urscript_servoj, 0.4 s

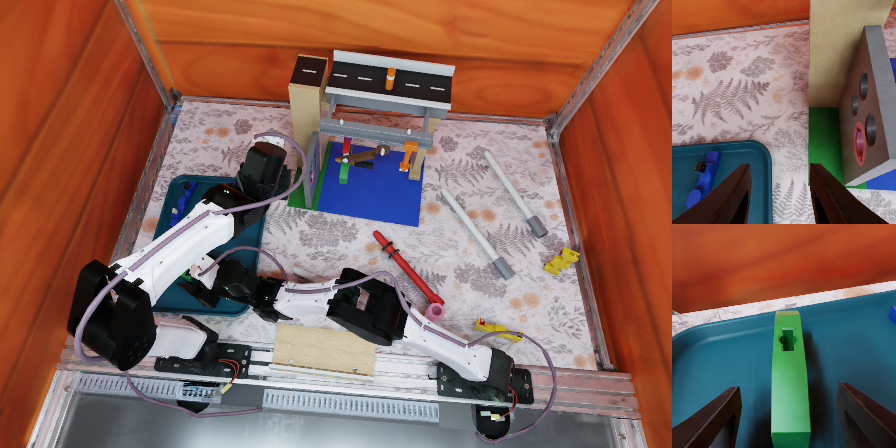R joints 77 154 107 33 0 0, 180 379 33, 24 94 -25, 97 -26 -1, 53. L joints -26 78 57 -19 -23 -11, 385 193 197, 80 3 -59, -3 -99 -10, 34. Camera -135 19 940, 47 2 -88, 8 -100 2
servoj([1.3402, 2.6912, 1.8657, 0.5691, 0.0011, 0.0067]) # right
rq_move(106) # right
servoj([-0.4585, 1.3557, 0.9874, -0.3251, -0.4021, -0.1894]) # left
rq_move(160) # left

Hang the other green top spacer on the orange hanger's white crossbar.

servoj([1.3402, 2.6912, 1.8658, 0.5691, 0.0011, 0.0033]) # right
rq_move(223) # right
rq_move(158) # left
